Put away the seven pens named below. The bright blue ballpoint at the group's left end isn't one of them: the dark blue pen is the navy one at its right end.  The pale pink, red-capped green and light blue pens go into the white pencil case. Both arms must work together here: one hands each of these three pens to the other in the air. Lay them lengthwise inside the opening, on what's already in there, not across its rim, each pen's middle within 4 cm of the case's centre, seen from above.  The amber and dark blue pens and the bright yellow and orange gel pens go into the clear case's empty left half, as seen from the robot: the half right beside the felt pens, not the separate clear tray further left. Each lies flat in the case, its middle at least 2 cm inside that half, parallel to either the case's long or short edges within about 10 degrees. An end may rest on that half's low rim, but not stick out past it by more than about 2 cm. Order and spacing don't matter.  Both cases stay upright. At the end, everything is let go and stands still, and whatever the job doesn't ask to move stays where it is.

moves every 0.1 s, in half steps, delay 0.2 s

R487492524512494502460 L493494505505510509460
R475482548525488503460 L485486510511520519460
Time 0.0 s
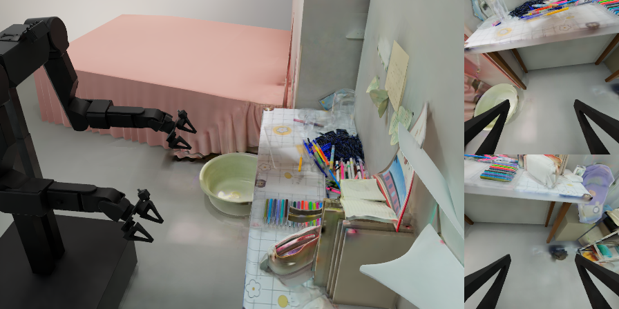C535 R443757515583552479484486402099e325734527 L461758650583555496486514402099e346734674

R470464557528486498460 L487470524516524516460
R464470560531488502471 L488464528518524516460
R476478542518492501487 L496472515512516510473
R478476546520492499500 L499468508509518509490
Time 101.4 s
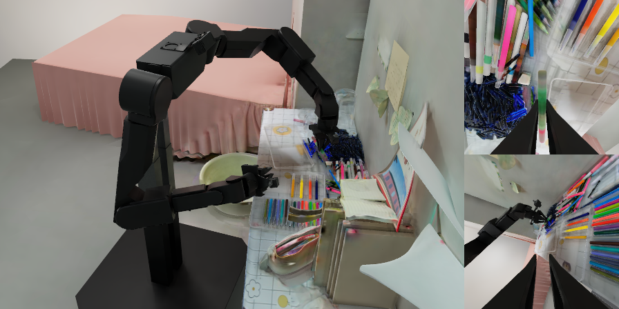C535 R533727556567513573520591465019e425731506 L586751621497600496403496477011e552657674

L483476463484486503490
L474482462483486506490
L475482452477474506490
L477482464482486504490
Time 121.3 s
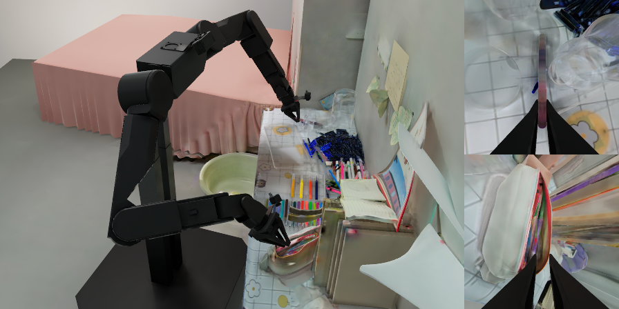C535 R541742487574564480549429450019e437698461 L574763701547587486474499403011e519651709

R473478495 L471436502
R477482506501496502500 L470436500
R480484515501494504500 L468432498
R481482519503494503500 L467428503
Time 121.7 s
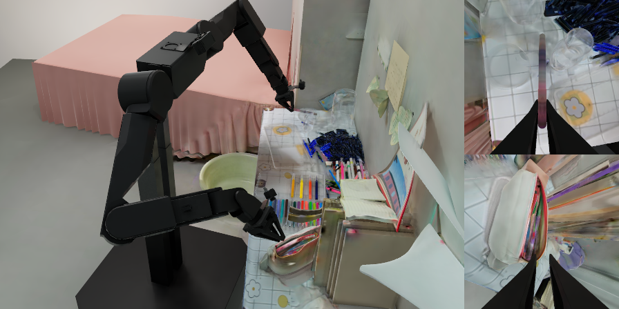C535 R537737488574564481549429450019e434696459 L567752704546588487475499403011e511640713

R484482527503492503500 L471434483499510496490
R487482530503490503500 L472442450497520497490
R490484531504490501500 L477450438495518498490
R497486533503490501500 L487464431495520498490
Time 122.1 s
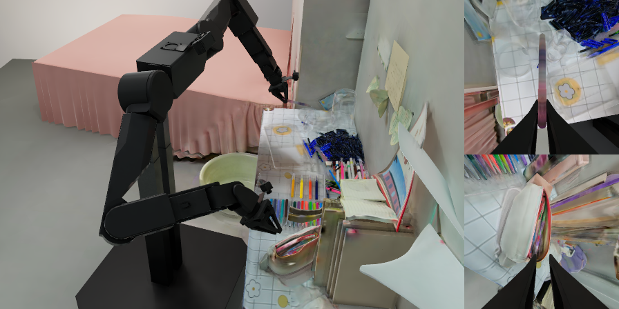C535 R535735492573566485552431450019e433695458 L561743706546588487472500404011e504632715

R500492542505486502500 L496478425495524498490
R506490549507486502500 L501486415493526498490
R505492539507490502500 L503488440495518498490
R506492542506490500500 L505490435495518498490
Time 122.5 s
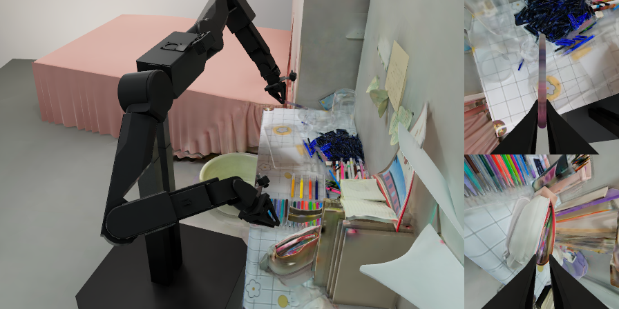C535 R534734498573568491557433453019e434695458 L556738694543588479459498409011e500628715

R505494545507488502500 L502494421496524499490
R507492557509486501500 L505492399491528499490
R505492540506490500500 L506492426493520498490
R503492539507490502516 L504490431493520498490
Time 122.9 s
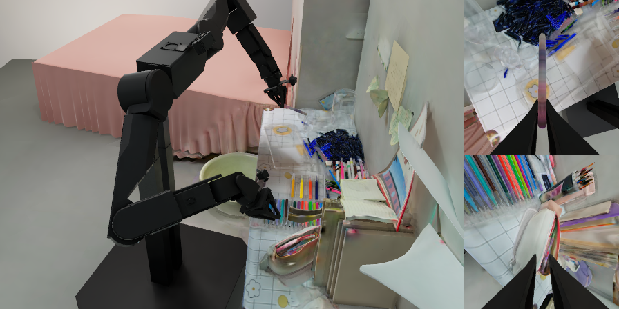C535 R535733505572570499562436454019e438696459 L555737684538588473447497415011e501628715

R500494544507488502516 L502492425495524498490
R504490556509486501509 L504490406493526498490
R502494542507490502500 L504492425493520498490
R502490537506490500500 L503488429492520496490
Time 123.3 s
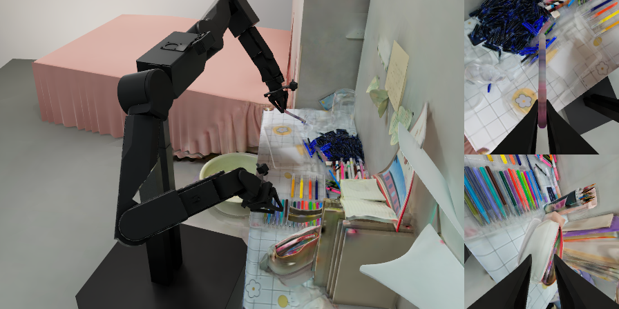C535 R536733513571570506565438457034e441698460 L554737672533588466436495423011e503631715

R500492542507488502500 L501490428495524498490
R499492553509484501500 L502490406493528498490
R501492540506488500500 L505490428493520498490
R498492537507490502500 L504488431493518498490
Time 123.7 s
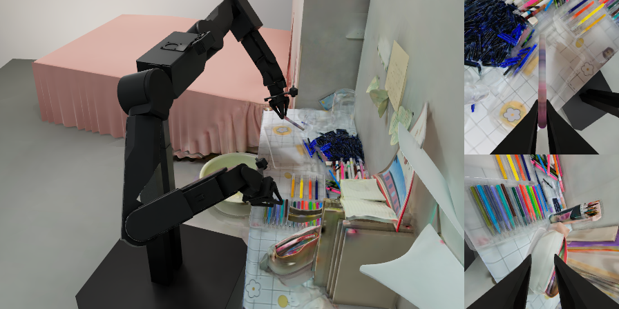C535 R536732521569571515570441460034e445700462 L553738658525588460424492435011e507636714

R498490543510488503500 L502488432497522497490
R499490553509484501500 L502488406492528496490
R500492536506490500500 L501488428493520498490
R498494532507490502500 L503488434493520498490
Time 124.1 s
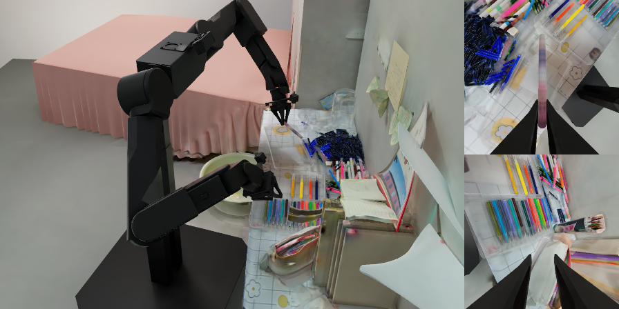C535 R536731527566572522574444462034e448701463 L552738648519588456418490444011e511640713

R496494537508488504500 L501488430495524498490
R499492545507488502500e520516516 L505488410492528496490
R499494534504492501500e513514514 L505488435494518496490
R499494528507492502500 L505488441495516498490
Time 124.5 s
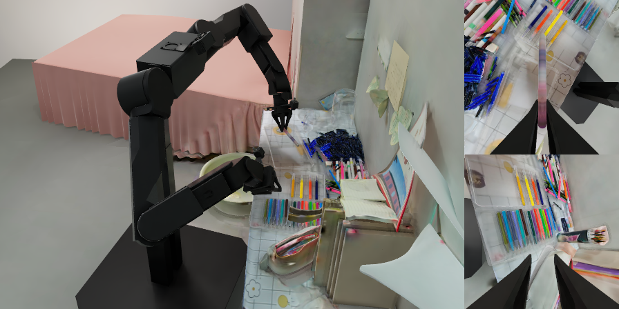C535 R536730535563571531577446467034e452703465 L551738633509586451410487460011e518647709

R496496525505492502500 L501490434497522499490
R500496530505490502500 L503488410492528496490
R500498525505492502500 L508490436494518496490
R502498518504496501500 L512492447497516497490
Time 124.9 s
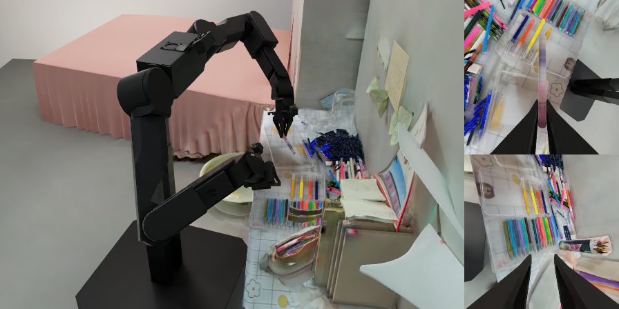C535 R536729540561571536579447469034e454704466 L549738624502586449406485470011e523652706

R498500520505494502500 L509492440497520497490
R497498528505492502500 L509492415492524496490
R500498519505494502500 L507490439495518498490
R501500508 L510492448497516497490
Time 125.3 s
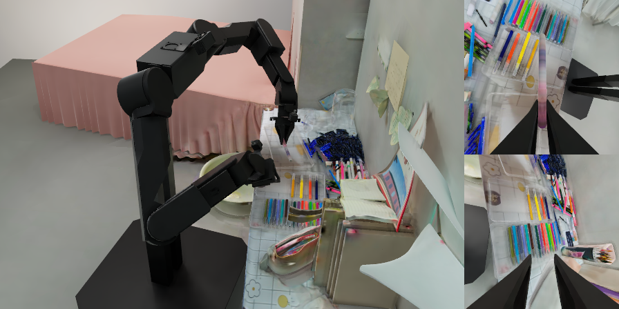C535 R535729545558570541581449472034e457705468 L548738609492584447402483487011e531658699

L509494440497520497490
L506494420495524498490
L505492439495516498490
L508494449497514499490
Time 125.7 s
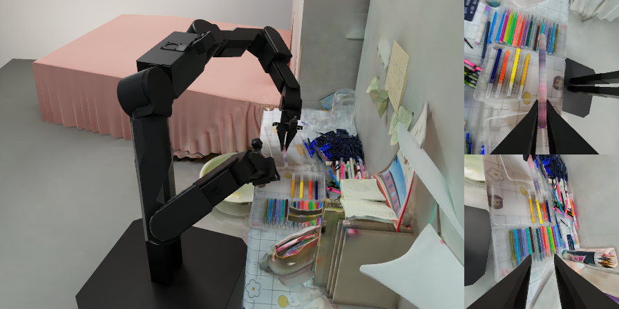C535 R535729547557570543582450473034e458706468 L548738600486583447402483499011e538662692

L507498447499520498490
L508496432497520499490
L503494440497516499490
L505496460497512499490
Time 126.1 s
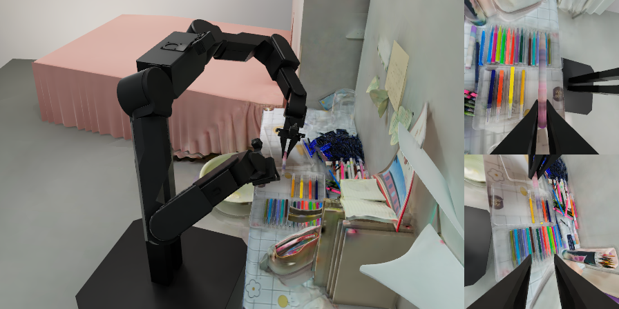C535 R535729547557570543582450473034e458706468 L547738586477582448403482515011e546667681

L509498470499510498490
L509498470499508498490
L505494473497506499490
L506494479497506499490
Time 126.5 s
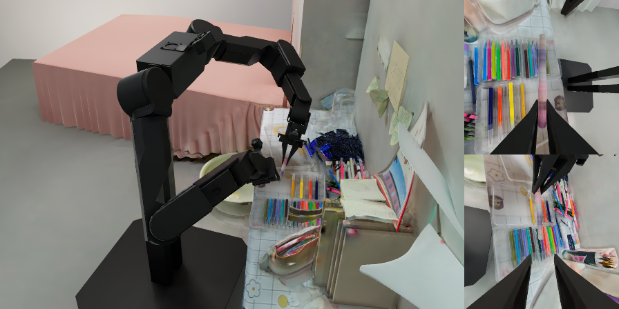C535 R535729547557570543582450473034e458706468 L546738578472581449405482524011e550669673

L504496482
L506496481499504498490
L504494480499506498490
L506494481499506498490
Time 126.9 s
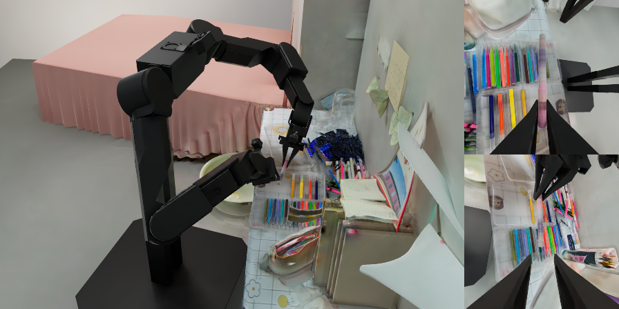C535 R535729547557570544582450473034e458706468 L546738575469581450406482528011e552670669

L504494488
L506494494
L505494496
L505494496
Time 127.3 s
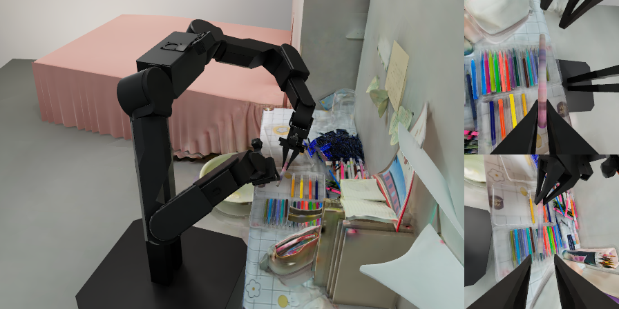C535 R535729547557570544582450473034e458706468 L546738572468581450407482531011e553670667

L505494496
L505494496
L505494496
L503496497
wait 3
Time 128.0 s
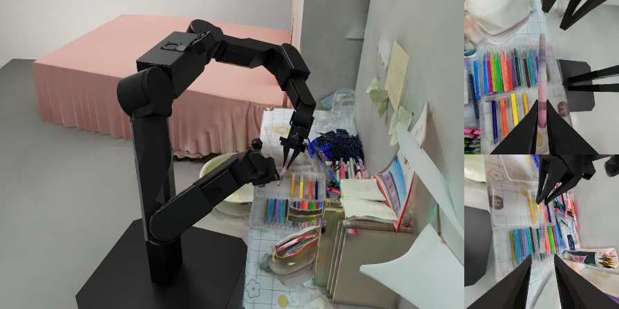C535 R535729547557570544582450473034e458706468 L547737572468581450407482531011e554670666

hold
R506510506
R515520512
R518524517
R518522521
R512512515
R510510511
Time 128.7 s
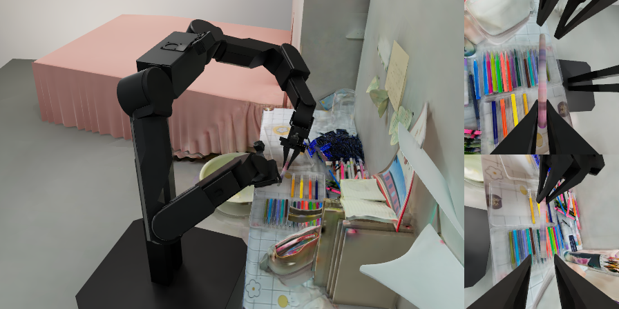C535 R537732548556570544583451473034e459707470 L547737572468581450407482531011e554670666

R512510511
R513510514
R513510513
R513510513
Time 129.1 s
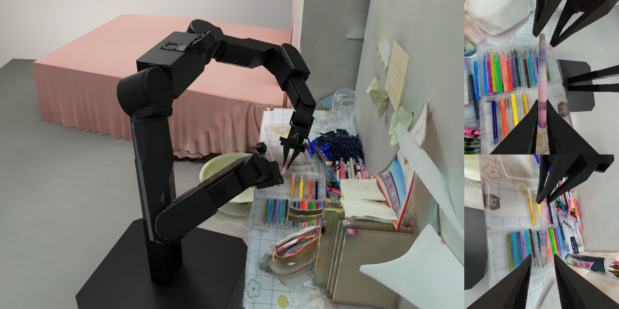C535 R539735549556571544583451473034e461708471 L547737572468581450407482531011e554670666

R513510513
R508506512
R505500509
R504498505
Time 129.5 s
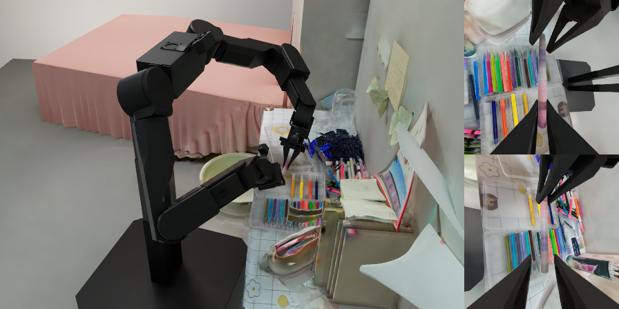C535 R541737551556571544583452473034e462709473 L547737572468581450407482531011e554670666

R504498505499500496466
R504498505499500496466
R503498508499500498481
R501498508500500500490
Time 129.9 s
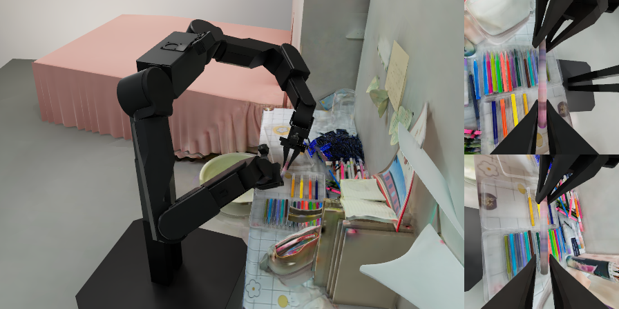C535 R541737551556571543583451473015e462710473 L547737572468581450407482531011e554670666

R501498510500498500490
R503498508499498498490
R503498508
R501498508
R501500508
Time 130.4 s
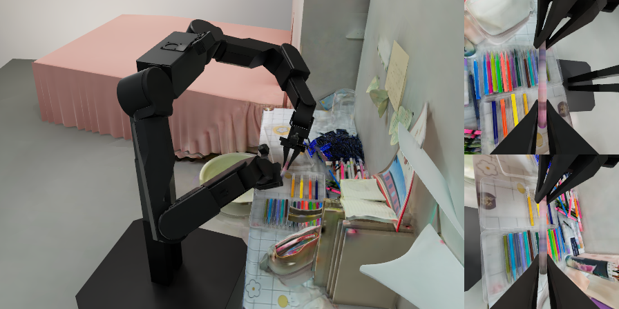C535 R541737551556571543583450473011e462710473 L547737572468581450407483531011e554670666

R501498508
R501500508
R501498508
R501498508
R501498508
R501498508
R501498508
R501498508
R501498508
R501498508
R501500508
R500498506
R498500507
R498498505
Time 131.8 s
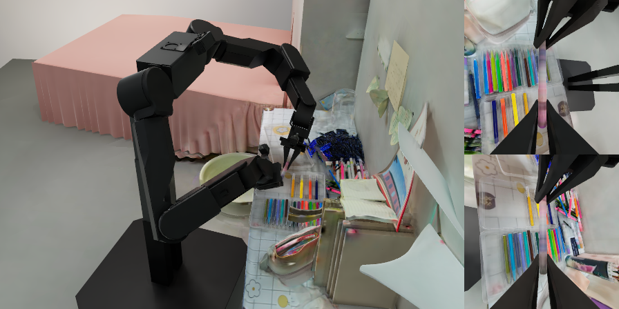C535 R541737551556571543583450473011e463710473 L547737572468581451407482531011e554670666

R499500504 L500500500500500500520
R499500504 L500500500500500500520
R499500504 L500500500500500500516
hold
R500500494
R500500494
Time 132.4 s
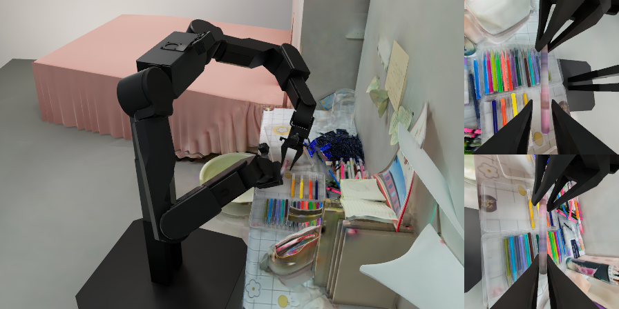C535 R541737552556570544583451474011e463710474 L547737572468581451407482531028e554669666

R499500492
R499502492 L506480513
R500500494 L515460525
R498496465497510497490 L525446536
R498492433492518494490 L533450552
R492496441492514496490 L526472538
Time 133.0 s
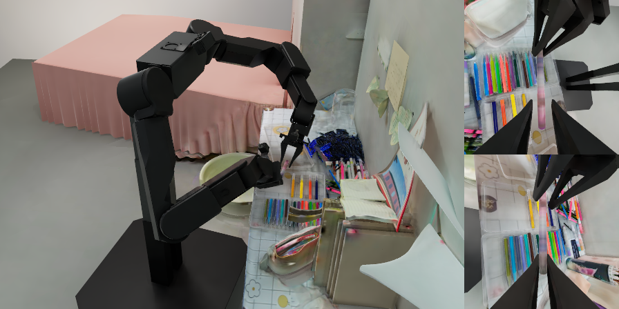C535 R541737552556570544583450474011e463710474 L546734572466580451407481533028e554668666

R487500437491516499490 L519478531
R489494432493518498490 L514474535
R489492419490520497490 L523470543
R488498411488522496490 L525472542499494496500
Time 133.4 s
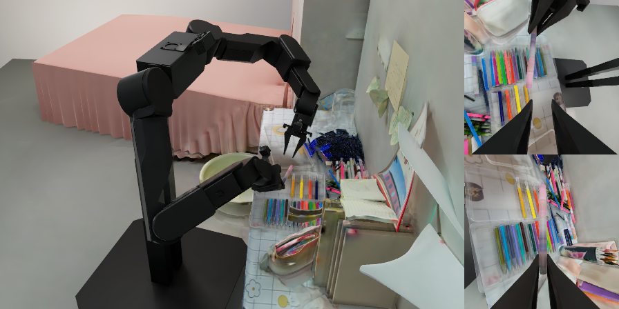C535 R542734543563569535578446467011e458708470 L549727579466580451408481533028e552662672

R483496419490520495490 L519474536
R479498420490518497490 L516474535
R482498417490518497490 L517482524
R482500417490520497490 L512490515
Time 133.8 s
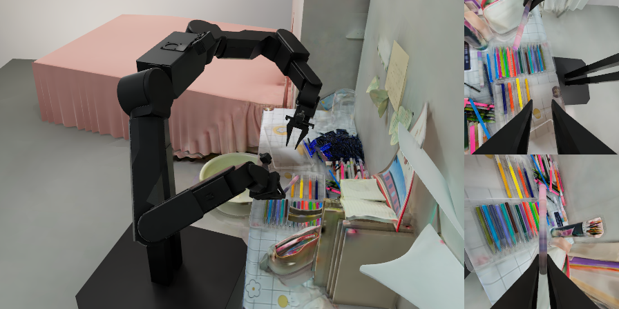C535 R541733528570569521570441460011e450704466 L552723585467580451407482532028e550659677

R479502420490520497490 L507496508
R475504422490518497490 L507496508
R475504420490518497490 L507496508
R475504420491516499490 L507496508
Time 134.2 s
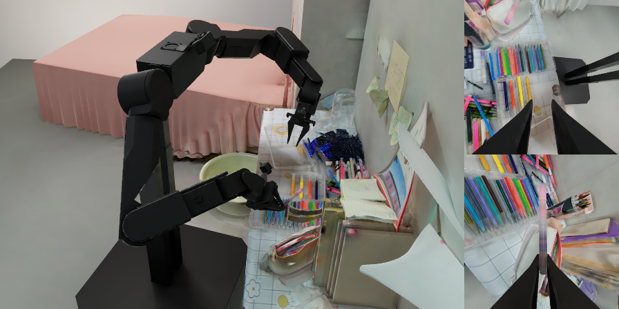C535 R539732513574567508562436454011e442700462 L553722587467580450407482532028e549657679

R475506420490516497490 L507496508
R476508417490518497490e452478491 L507496508
R475514426492516501490 L504498507
R489520436492514501490 L503498501
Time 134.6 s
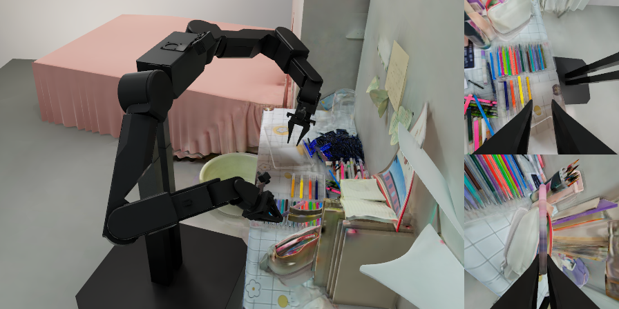C535 R536732500577563497554432451011e434696459 L553722587468581450407482532028e549657679

R497522448492510503490
R500524456495508504490
R498518465496506501490
R501516472498506501490
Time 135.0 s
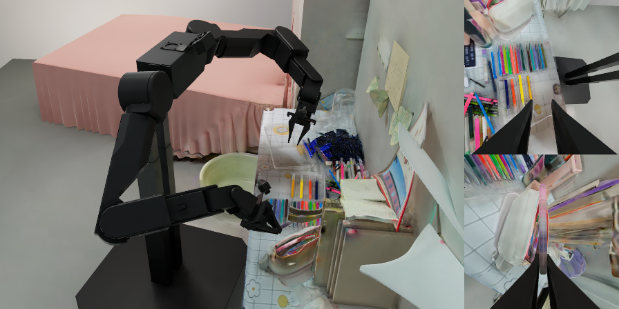C535 R536734492577563490550430450011e431695459 L554722588468581450407483531028e549657680

R502518480
R505518484
R507518489
R509518495
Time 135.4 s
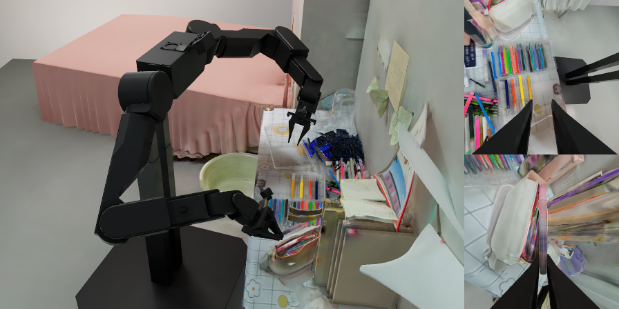C535 R537737488577562487549429450011e431695459 L554721588469581450407483531028e549657680

R511516496
R509510497
R506504498
hold
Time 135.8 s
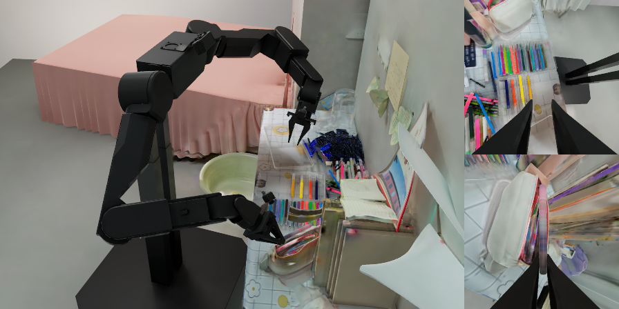C535 R538739486577563486549429449011e431696460 L554721588469581450407483531028e549657680

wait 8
R502506499
R506512498
R506514498
R505514496
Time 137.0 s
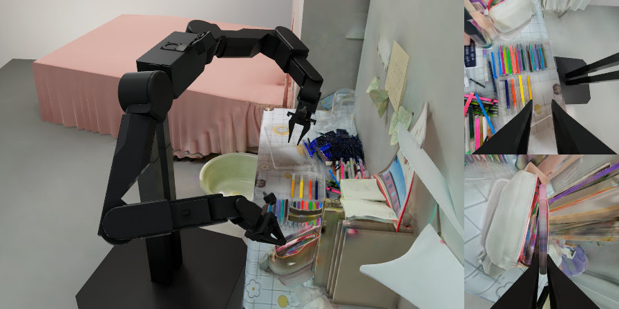C535 R539740486577563486549429449011e432697460 L554721588469581450407483531028e549657680

R507512496
R506508498
R506508498
R508510497
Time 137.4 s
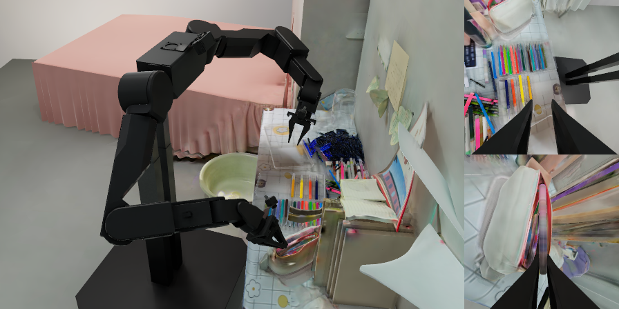C535 R540743486576563486549429449011e433698461 L554721588469581450407483531028e549657680

R506510498
R506510498
R508512497
R506510498
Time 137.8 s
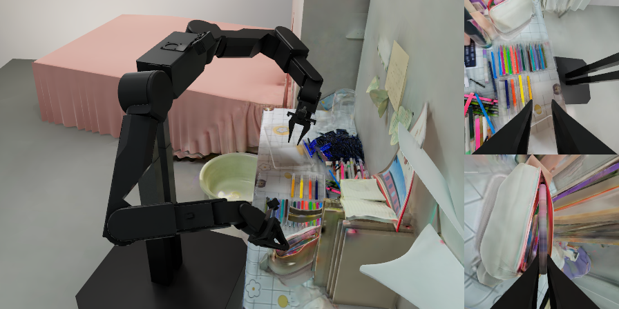C535 R541745486577563486549429449011e434699461 L554721588469581450407483531028e549657680

R504504499498500501514
R500500500498500501509
R501498497499500498507
hold
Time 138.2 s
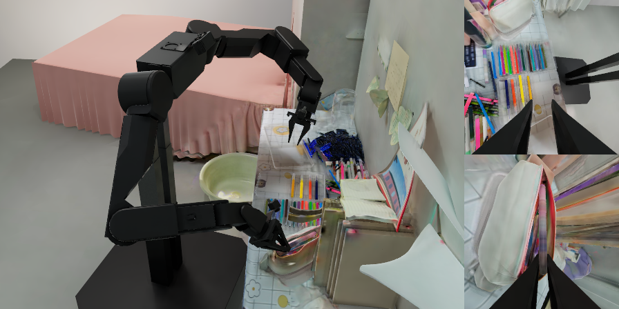C535 R542746485576563486549429449012e435700462 L554721588469581450407483531028e549657680

R497504499
R496504499
R496504499
R496504499
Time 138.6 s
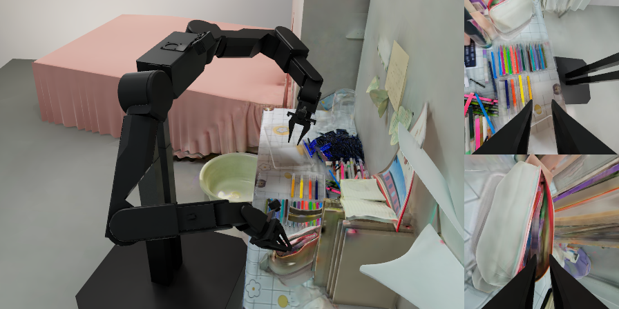C535 R543745485577562486549429450019e435700462 L554721588469581450407483531028e549657680

R496504499
R496504499
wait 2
R487484500
R475468502
R458456508500500500516
R449450499498500501516
R434448499498498501509
R423446503
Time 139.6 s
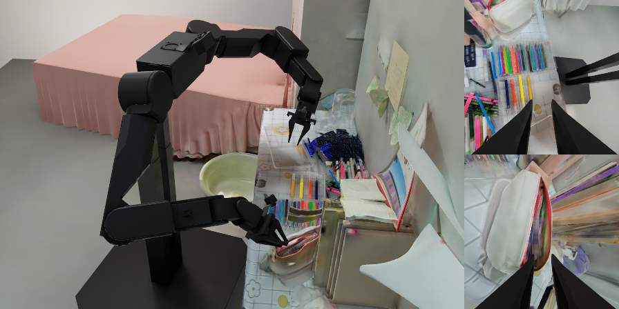C535 R539742487577562486549429449026e433698461 L554721588469581450407483531028e549657680

R425452504
R439458508
R468472505
R484486501
